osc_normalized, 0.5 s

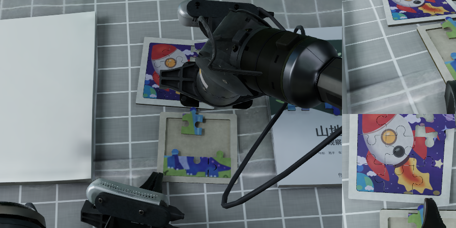R 325 -23 48, 30 4 -95, -4 -100 -5, 35. L 210 50 14, 88 -23 -42, -26 -97 -1, 0. Camera -25 19 711, 43 2 -90, 1 -100 -2

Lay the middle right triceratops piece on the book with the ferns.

[-0.020, 0.122, -0.048, 0.007, -0.001, -0.022, 0.30, 0.000, 0.000, 0.000, 0.000, 0.000, 0.000, 1.00]
